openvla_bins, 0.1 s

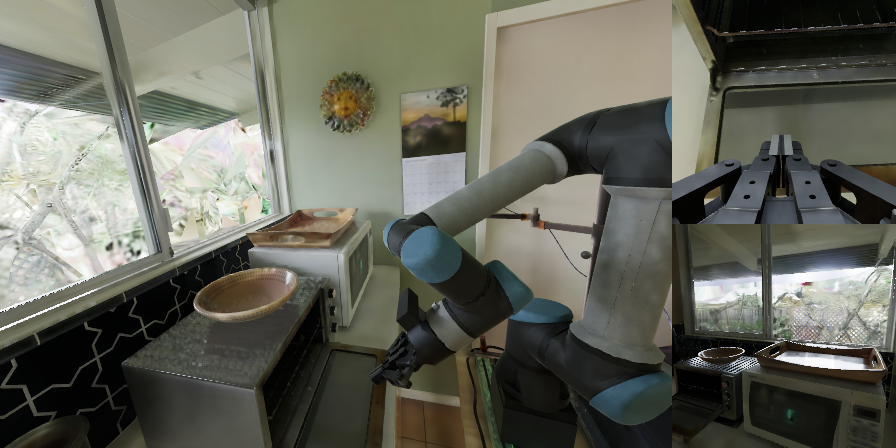R 84 292 483, -63 70 34, 29 -20 94, 1. Camera 597, -7 -97 -22

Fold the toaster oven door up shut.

132 145 118 129 127 127 0
